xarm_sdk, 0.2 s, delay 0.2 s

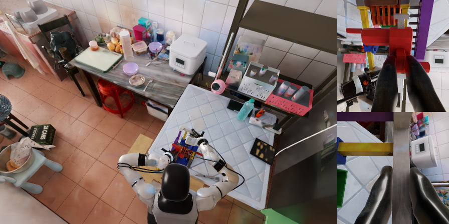R 399 -90 228, 83 43 -34, 47 -24 85, 18. L 268 7 200, 66 -40 -64, 50 86 -3, 10. Camera -139 36 1199, 57 3 -82, 8 -100 2
right.set_servo_cartesian([398.9, -89.5, 227.7, 111.9, -23.8, 108.3])
right.set_gripper_position(185)
left.set_servo_cartesian([267.9, 7.2, 199.9, -177.6, 50.2, 151.6])
left.set_gripper_position(103)

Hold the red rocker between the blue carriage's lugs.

right.set_servo_cartesian([397.4, -88.1, 223.9, 112.5, -23.4, 108.3])
right.set_gripper_position(0)
left.set_servo_cartesian([267.9, 7.2, 199.9, -177.6, 50.2, 151.7])
left.set_gripper_position(0)
